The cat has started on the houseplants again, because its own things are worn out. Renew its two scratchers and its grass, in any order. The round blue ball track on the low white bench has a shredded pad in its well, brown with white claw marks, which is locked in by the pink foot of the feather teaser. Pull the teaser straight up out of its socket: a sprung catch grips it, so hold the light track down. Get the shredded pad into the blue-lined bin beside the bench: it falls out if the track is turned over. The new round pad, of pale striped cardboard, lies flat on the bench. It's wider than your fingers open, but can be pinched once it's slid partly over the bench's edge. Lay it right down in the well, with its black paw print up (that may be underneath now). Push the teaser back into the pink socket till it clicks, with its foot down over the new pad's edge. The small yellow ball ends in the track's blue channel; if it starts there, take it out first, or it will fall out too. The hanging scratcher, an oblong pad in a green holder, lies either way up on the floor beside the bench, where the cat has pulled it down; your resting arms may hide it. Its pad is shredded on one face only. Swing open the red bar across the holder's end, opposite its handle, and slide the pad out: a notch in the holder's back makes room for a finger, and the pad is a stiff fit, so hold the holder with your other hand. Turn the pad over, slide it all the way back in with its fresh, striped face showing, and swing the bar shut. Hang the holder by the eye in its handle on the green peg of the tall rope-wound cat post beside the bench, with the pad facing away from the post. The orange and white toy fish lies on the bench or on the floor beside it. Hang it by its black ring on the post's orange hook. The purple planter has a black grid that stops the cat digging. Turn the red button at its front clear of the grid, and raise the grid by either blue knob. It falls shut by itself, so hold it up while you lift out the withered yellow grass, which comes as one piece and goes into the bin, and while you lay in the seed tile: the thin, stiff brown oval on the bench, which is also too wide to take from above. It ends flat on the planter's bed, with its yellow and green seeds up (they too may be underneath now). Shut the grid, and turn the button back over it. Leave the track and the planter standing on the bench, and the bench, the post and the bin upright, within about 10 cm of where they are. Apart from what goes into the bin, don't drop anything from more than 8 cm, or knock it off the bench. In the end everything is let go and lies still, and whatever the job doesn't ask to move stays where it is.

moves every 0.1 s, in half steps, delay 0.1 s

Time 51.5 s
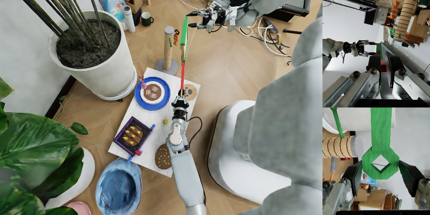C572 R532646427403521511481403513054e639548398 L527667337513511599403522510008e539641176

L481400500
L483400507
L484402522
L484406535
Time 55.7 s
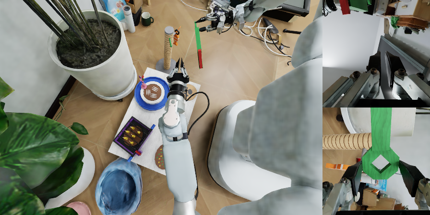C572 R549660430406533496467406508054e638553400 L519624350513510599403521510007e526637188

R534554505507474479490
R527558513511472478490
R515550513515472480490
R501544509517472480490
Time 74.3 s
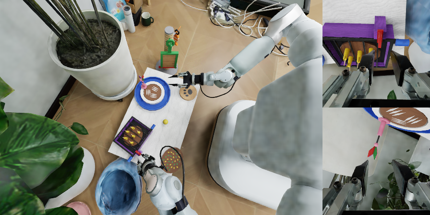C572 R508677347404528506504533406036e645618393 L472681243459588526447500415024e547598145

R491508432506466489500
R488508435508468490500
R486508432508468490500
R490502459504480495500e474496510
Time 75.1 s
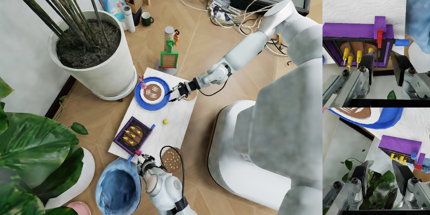C572 R504682321415542470546535419036e636617397 L472681242459588526447500415024e546596145

R486516441505476491500
R483508450504480495500e453510503
R479508453504480495500e444508505
R481514443504476493500
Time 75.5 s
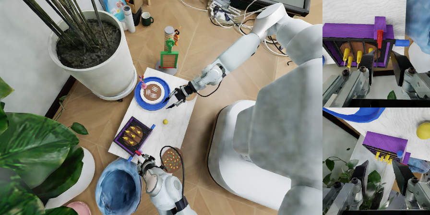C572 R502685310423548458560534428036e628621396 L472681242459588526447500415024e546596145

R476510444504478495500
R483506474503488497500 Le498486499
R485504480501492498500e458492505 Le496484499
R487508475501490496500e451490507
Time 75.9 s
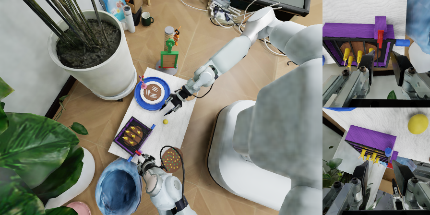C572 R499687301431551449570532437036e619624396 L472681243459588526447501415024e546595145

R486506472503490499500
R488506479503492499500
R491506482503492499500
R489504488503494499500e465486505
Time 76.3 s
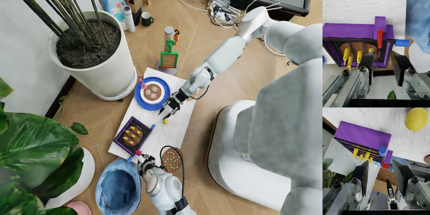C572 R497688295435553445575532442036e612624396 L472681242460588526447500415024e545594145

R493504489501496498500e464480507
R493502489501496498500
R494502487501494498500
R493502489
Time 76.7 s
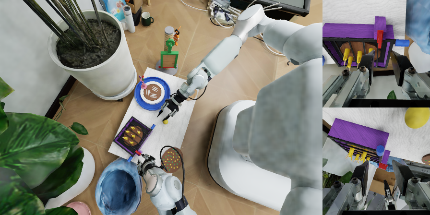C572 R496689292438554443578530445036e606622396 L472681242460588526447500415024e545594145

R492502498 Le498490499
Re486488504 Le498490499
Re488486505
hold
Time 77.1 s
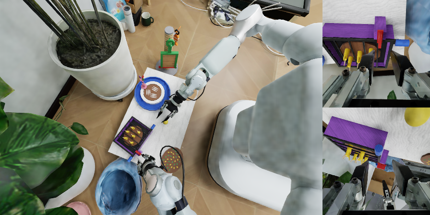C572 R496689291439555442578530446036e604621396 L472681242459588526447500415024e545593145

hold
hold
hold
hold
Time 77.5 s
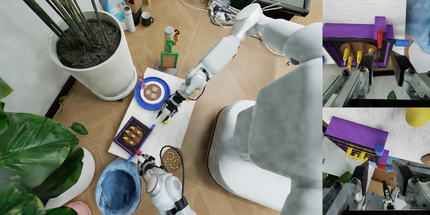C572 R496689291439555443578530446036e604621396 L472681242460588526447500415024e545594145

hold
L489526509501502503500
L477552520501504504500
L481560519
L482550515
L485534508
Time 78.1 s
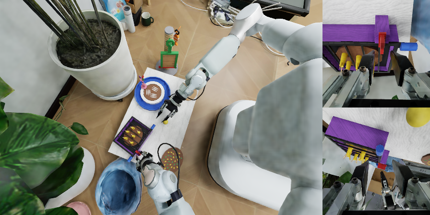C572 R496689292439555443578530446036e604621396 L468689246458587527445500416024e542598148

L492526504
L495514503500500500476
L499506502500500500476
L500502500500500500485
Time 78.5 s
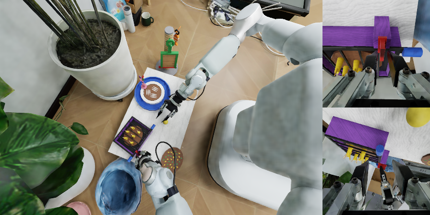C572 R496689292439555443578530446036e604621396 L466694247458587527445500416010e539601150

L502502501500500500495
L500500500500500500495
L500500500500500500495
L502502501500516500495
L502502501500534500495
L502502501498538499495e500474494
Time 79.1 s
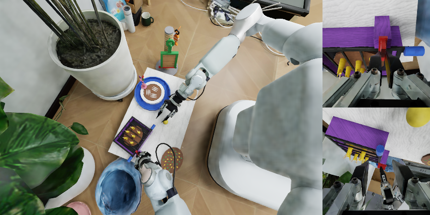C572 R496689292439555443578530446036e604621396 L466694247461587531438500422006e540600149

L501502498498536499495e494476498
L501502498500536500495
L501502498500536500495
L501502498498536499495
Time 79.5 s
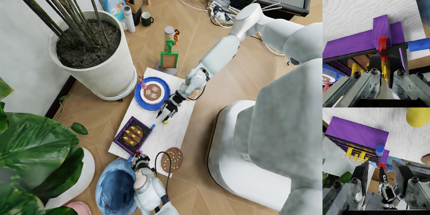C572 R496689292439555443578530446036e604621396 L467694248471587541418500442006e539596148

L501502498498536499495
L496502499500536500495
L497502497500536500495
L497502497498536499495
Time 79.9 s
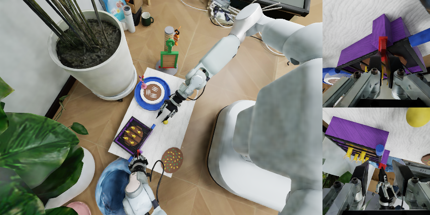C572 R496689292439555443578530446036e604621396 L468694249484587547405500467006e537595150

L497502497498536499495
L494502498500536500495
L495502496500536500495
L495502496500536500495
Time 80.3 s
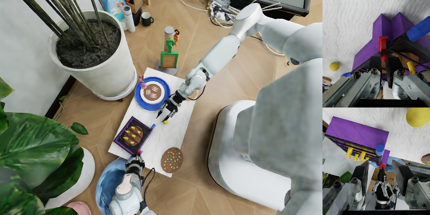C572 R496689292439555443578530446036e604621396 L468694249498587550400500496006e533596153

L495502496497536501495
L495502496497536501495
L496500499500536500495
L494502498500536500495
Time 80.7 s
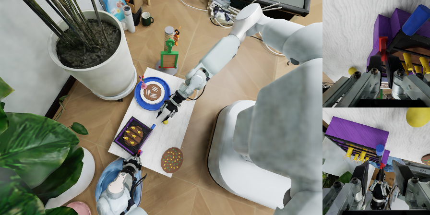C572 R496689292439555443578530446036e604621396 L469694249512587548403500524006e526597158

L495502496498536499495e461488536
L495502496497536501495e460484538
L495502496497536501495
L494502498499520502519
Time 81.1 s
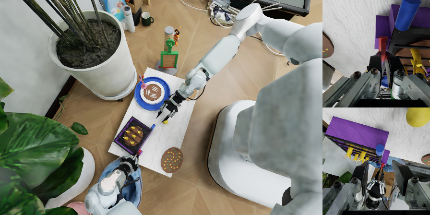C572 R496689292439555443578530446036e604621396 L470694249525587543413500550006e519596165

L494502498500504500519
L496500499500500500515
L500500500500500500505
hold
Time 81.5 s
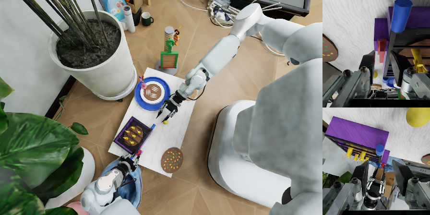C572 R496689292439555443578530446036e604621396 L469694248527587541416500554023e517596167

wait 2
L501476503
L499450502
L497436503e501456492
L496436505e499452491
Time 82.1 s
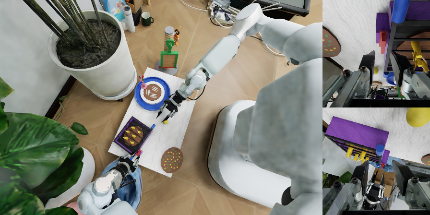C572 R496689292439555443578530446036e604621396 L470688248527587541416500554023e518593166

L499466497
L501490498
hold
hold
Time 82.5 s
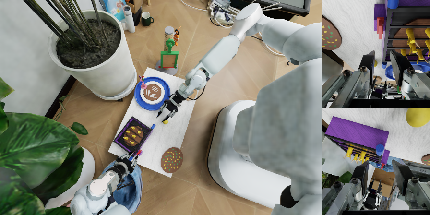C572 R496689292439555443578530446036e603621396 L469681249527587542416500555023e518588165

hold
R482518484502498501500
R464536469
R475526475
R478522482e459500489
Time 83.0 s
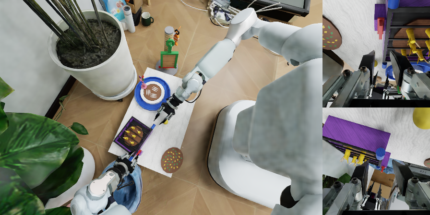C572 R492692288439555442579531446036e599624394 L469681249527587541416500555023e518588165

R472526476500498500500e450500486
R476522475
R485518487
R494508494500500500464
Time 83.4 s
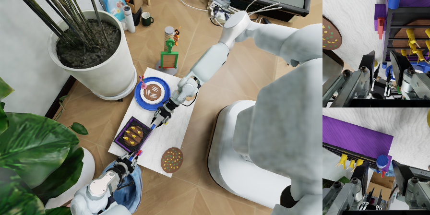C572 R487697284440555442579531447036e592625391 L469681249527587541416500554023e518588165

R499502496500500500464e489494501
R501500498500500500475e491492501
R499500497500500500484
R499498497500500500484
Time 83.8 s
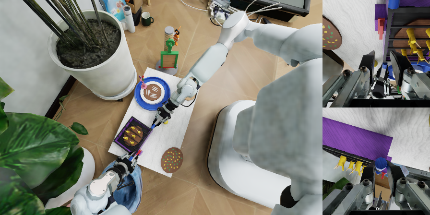C572 R487698284440555442579531447017e590624391 L469681249527587541416500554023e518588165

R499498497500500500484
R498480499492500487490
R498462499483500475490
R492452504481498473490
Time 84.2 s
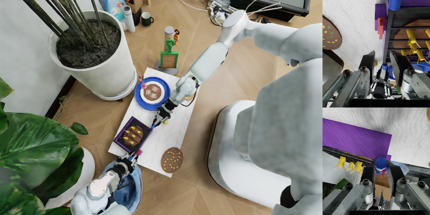C572 R487696283444556440581522445017e589623391 L469681249527587541416500555023e518588165

R490452505482498471490
R485452508482500471490
R482454509480500472490
R480456510480500472490
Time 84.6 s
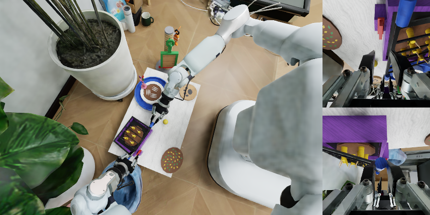C572 R486687284457558431583496445017e586619392 L469681249527587541416500555023e518588165

R477456512482500471490
R474458515482500471490
R472458516480500470490
R469462517480502470490
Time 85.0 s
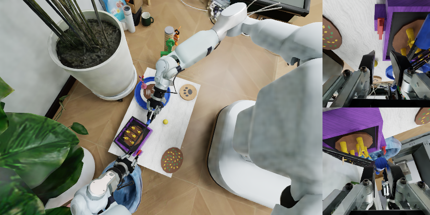C572 R482678287470555422579469447017e581617391 L469681249527587541416500555023e518588165

R469464517480502472490
R466466520480500472490
R463468522480500470490e447472481
R461472523482502471490e444468478
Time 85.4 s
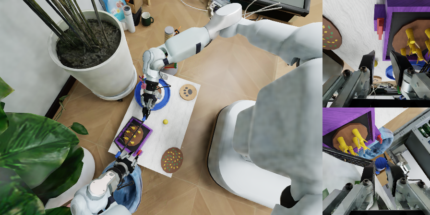C572 R477671290482548414569444454017e573615388 L469681249527587541416500555023e518588165

R461474523482500471490
R469482519486500479490
R477490513492502487490
R482492509495502490490e474476489
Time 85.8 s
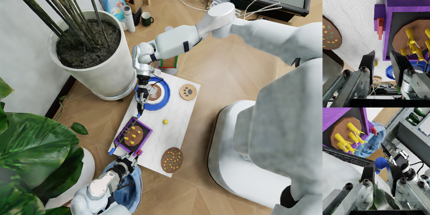C572 R472667293490540409558428462017e564611383 L469681249527587541416500555023e518588165

R482492509495502490490e472470489
R484494510496500492490
R486494510494500492490
R489496507496500494490
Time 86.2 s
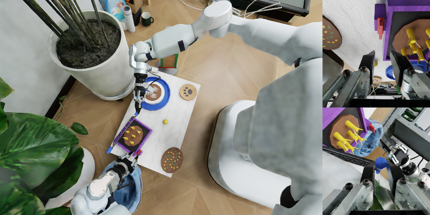C572 R469666295492537407552422465017e559607380 L469681249527587541416500555023e518588165

R495496503e489484496
R497498501e493482502
hold
hold
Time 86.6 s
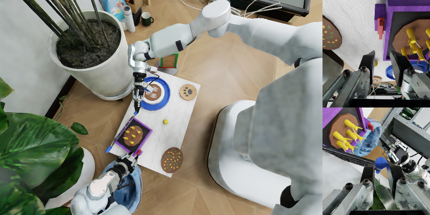C572 R468665295493536407551421466017e557606379 L469681249527587541416500555023e518588165

hold
hold
L504486520503484503505
L510470541507470504505
L507468544511468504500
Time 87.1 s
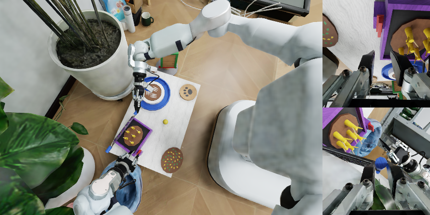C572 R468666295493536407551421466017e557605379 L469680251522587544412499547025e520588163

L502474540512468502500
L488498530509466499500
L476514528508466496500
L484514516503482497500
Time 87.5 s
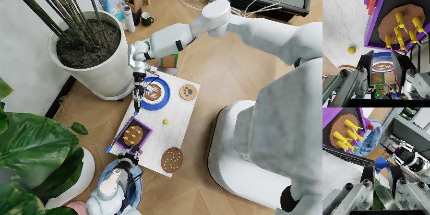C572 R468665296493536407551421466017e557605379 L467677259509583555403496522027e525588158

L484514510501490498500
L477516512501488498500
L479520508501488498500
L483516507501490498500
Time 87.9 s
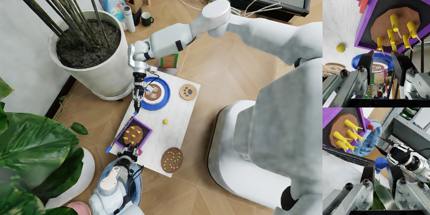C572 R468665296493536407551421466017e557605379 L464680261506582556401498513027e523590160

L485512506500492500500
L485508506500494500500
L485508506501494498500
L485508506500494500500
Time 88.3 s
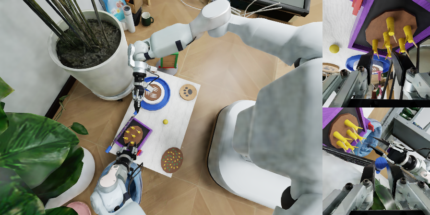C572 R468665296493536407551421466017e557605379 L462683262504582557400500508027e522591161

L485510506500494500500
L490504505
L493502502
L496498501
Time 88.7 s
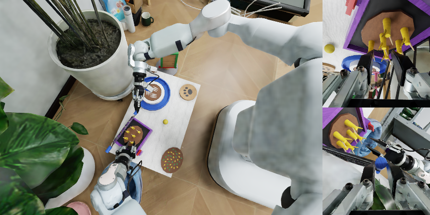C572 R468665296493536407551421466017e557605379 L460684263503582557400500505027e521592162

L496498501
L496498501
L496498501
L496498501
L496498501
L496498501
L496498501
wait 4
L503526518
L503550535499498502500
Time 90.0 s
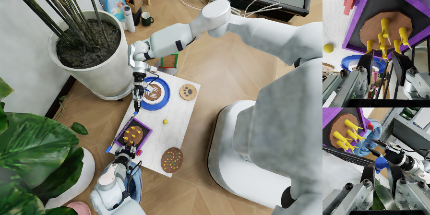C572 R468665296493536407551421466017e557605379 L459684263503582557400500504027e521592162

L507538523
L508532515
L500536519
L506534521
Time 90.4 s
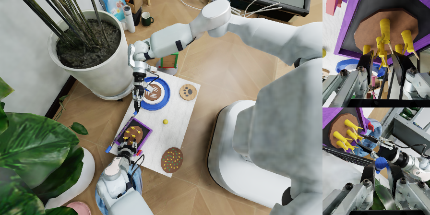C572 R468665296493536407551421466017e557605379 L459692269501582557400499503027e519595166

L503524511
L501512503500500500473
L503508499501500498473
L503506497499500497479
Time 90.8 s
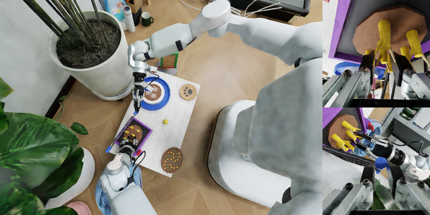C572 R468665296493536407551421466017e557605379 L459695272501582558400498504018e517597168

L506508494496500499487
L506508494498500499488
L506508494498500499488
L506490494
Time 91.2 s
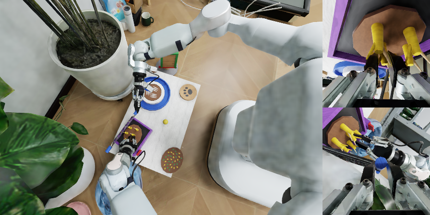C572 R468665296493536407551421466017e557605379 L459695272501582558400498503013e517597168

L506474494
L511454491
L521444488
L531438483
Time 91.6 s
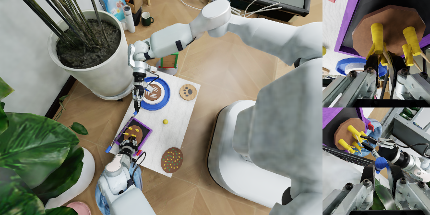C572 R468665296493536407551421466017e557605379 L461690270501583556400499503012e519595166

L538436481
L524460491
L510484501
L504498501
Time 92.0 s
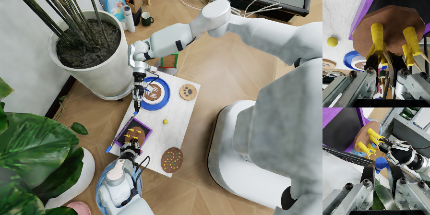C572 R468665296493536407551421466017e557605379 L466680267501582557400499503012e524591160

hold
hold
L497494470499500496490
L494488441498500493490
L483486423
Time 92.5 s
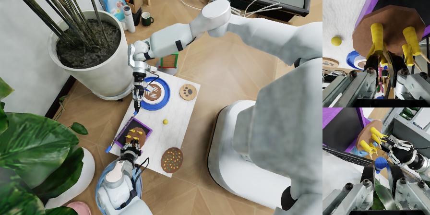C572 R468665296493536407551421466017e557605379 L466679264503582557400501504012e524590159

L489492450499498497490
L488494452
L486492441
L479490424496496499490
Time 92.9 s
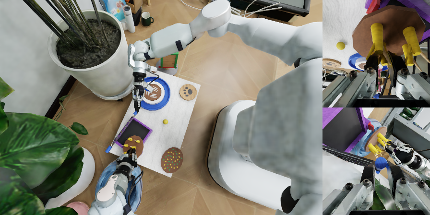C572 R468665296493536407551421466017e557605379 L464677253505582556400503504012e528588155

L486494451
L483494455
L479496441
L470496425497498503490
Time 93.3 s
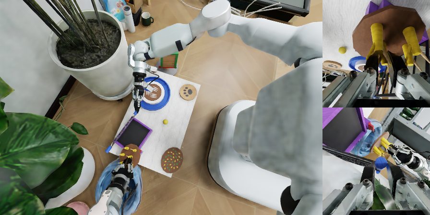C572 R468665296493536407551421466017e557605379 L461675242505583556400504503012e531587153

L480498451
L479498453
L474502443499502502490
L464504429
